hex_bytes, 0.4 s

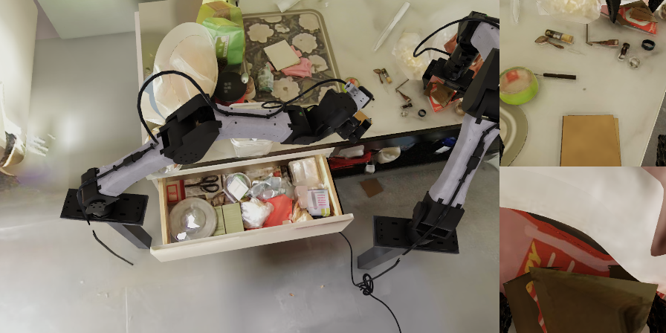R 589 886 655, 8 100 -1, 83 -7 -55, 84. L 297 815 538, 68 44 58, 64 2 -76, 94. Camera 1340, 2 91 41, 100 -2 0

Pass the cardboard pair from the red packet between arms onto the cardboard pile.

8057FE80380380B8014A5800800800800800800000
